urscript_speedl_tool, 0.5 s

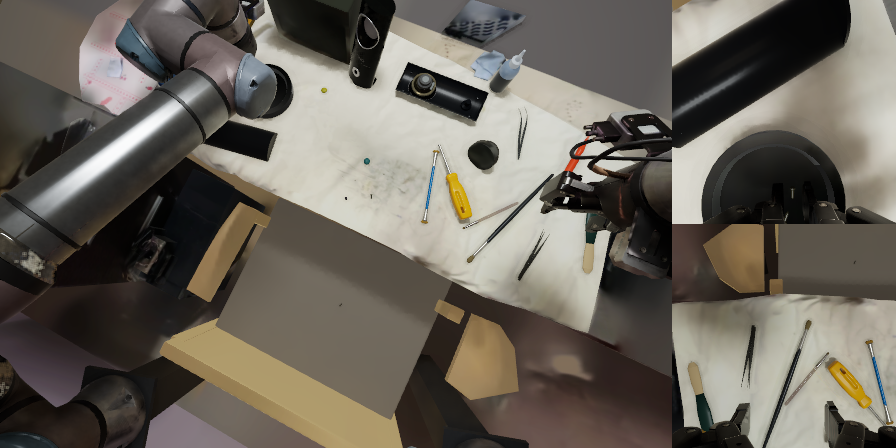R 313 506 74, 0 100 0, -90 0 43, 64. L -227 676 404, -1 100 -1, -64 0 77, 18. Camera 1000, -7 99 12, 100 7 0

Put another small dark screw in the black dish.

speedl(in_tool([0.000, 0.000, 0.000, 0.00, 0.00, 0.00]), a=5) # right
rq_move(70) # right
speedl(in_tool([-0.009, -0.202, -0.027, 0.01, 0.00, -0.53]), a=5) # left
rq_move(203) # left
